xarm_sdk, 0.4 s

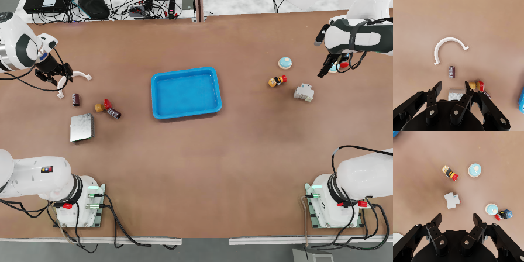R 487 -527 173, 0 0 -100, 84 -55 0, 88. L 470 625 165, -1 2 -100, 25 -97 -2, 67. Camera -144 -28 1029, 38 5 -92, 0 -100 -6
right.set_servo_cartesian([487.2, -526.8, 173.1, -179.7, 0.0, 56.8])
right.set_gripper_position(850)
left.set_servo_cartesian([470.3, 624.9, 165.4, -178.8, 0.0, 14.2])
left.set_gripper_position(650)

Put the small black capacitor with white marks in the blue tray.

right.set_servo_cartesian([477.0, -521.5, 123.3, -179.8, -0.3, 66.9])
left.set_servo_cartesian([467.6, 640.4, 116.8, -180.0, 0.0, 15.3])
left.set_gripper_position(648)
